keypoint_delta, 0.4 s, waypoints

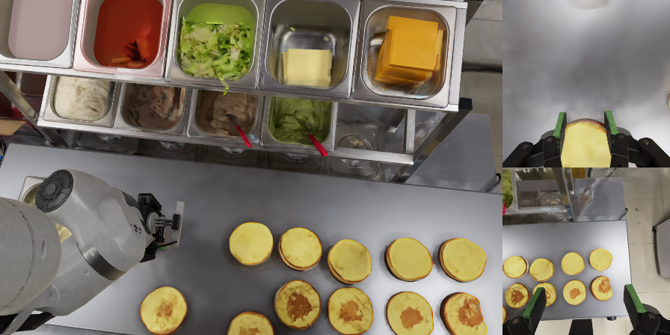R 382 532 130, 8 87 49, 99 -2 -12, 91. L -197 901 235, 26 96 6, -6 8 -100, 50. Camera 926, 0 92 40, 100 0 0

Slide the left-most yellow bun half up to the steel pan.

L495500500500500496500499505
